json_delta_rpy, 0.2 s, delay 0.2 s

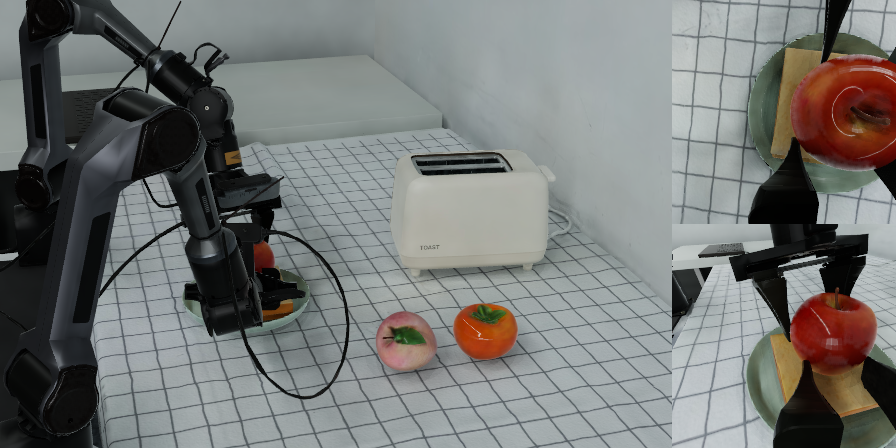R 253 -2 62, 23 91 -35, 97 -24 0, 47. L 260 74 63, 9 -32 -94, -99 -12 -6, 60. Camera 57 -1194 679, 24 88 -40, 96 -26 0

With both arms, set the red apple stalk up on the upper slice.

{"right": {"position": {"x": 0.1, "y": -2.7, "z": -0.4}, "grip": 0.48}, "left": {"position": {"x": 0.1, "y": 4.7, "z": -0.1}}}
